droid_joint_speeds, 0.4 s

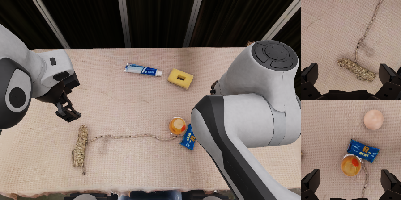R joints 3 -35 5 -159 2 125 53, 343 -207 256, 2 -1 -100, -100 4 -2, 85. L joints 3 -37 -2 -152 -8 116 22, 349 232 305, 1 -11 -99, -88 -47 4, 85. Camera 157 -12 828, 37 1 -93, 1 -100 -1

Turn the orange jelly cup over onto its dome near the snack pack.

[0.06, 0.75, 0.31, -0.11, 0.12, 0.81, 0.55, 0.00, 0.21, 0.27, -0.19, 0.04, -0.44, 0.12, -1.24, 0.00]
